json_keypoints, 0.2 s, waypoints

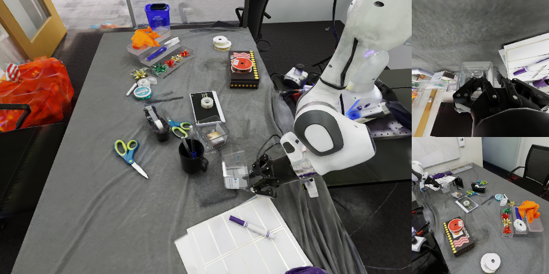R 446 306 45, 66 -11 -74, 15 99 -2, 36. Camera 607 599 679, -6 -61 -79, -100 10 0
{"arm": {"points": [366.0, 319.4, 133.2, 441.5, 278.1, 45.0, 449.9, 333.2, 44.0]}}

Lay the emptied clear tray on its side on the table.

{"arm": {"points": [362.7, 319.2, 136.6, 437.9, 277.6, 48.3, 446.3, 333.1, 47.1]}}
